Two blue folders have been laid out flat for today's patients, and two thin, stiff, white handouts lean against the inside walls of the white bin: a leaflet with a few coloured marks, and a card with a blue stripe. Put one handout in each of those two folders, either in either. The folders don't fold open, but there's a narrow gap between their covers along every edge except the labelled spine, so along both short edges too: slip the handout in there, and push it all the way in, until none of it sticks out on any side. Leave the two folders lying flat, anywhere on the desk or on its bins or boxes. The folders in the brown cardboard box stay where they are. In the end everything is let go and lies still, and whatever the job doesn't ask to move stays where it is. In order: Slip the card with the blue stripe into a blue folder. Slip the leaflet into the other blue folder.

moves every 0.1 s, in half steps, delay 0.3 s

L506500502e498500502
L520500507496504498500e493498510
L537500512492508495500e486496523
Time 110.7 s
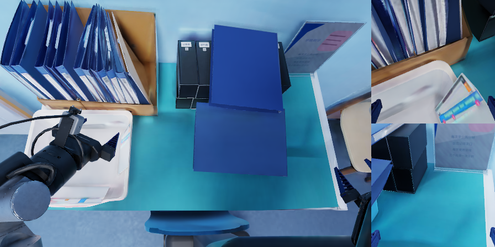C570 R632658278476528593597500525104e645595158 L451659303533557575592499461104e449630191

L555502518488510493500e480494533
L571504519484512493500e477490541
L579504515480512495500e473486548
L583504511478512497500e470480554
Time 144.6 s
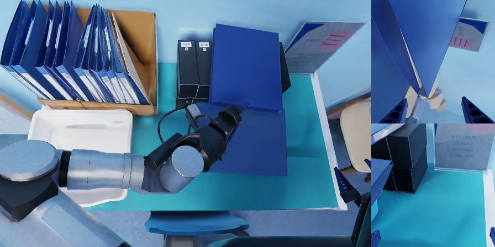C570 R632658278476528593597500525104e645595158 L552646313563535570511407536054e443599257

hold
hold
hold
hold
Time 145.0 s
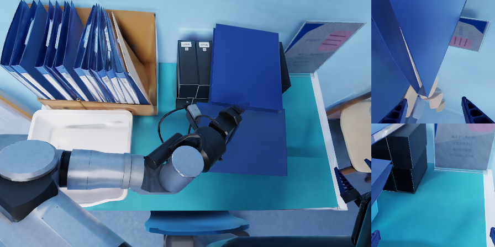C570 R632658278476528593597500525104e645595158 L552646313563535570511407536054e443599257

done
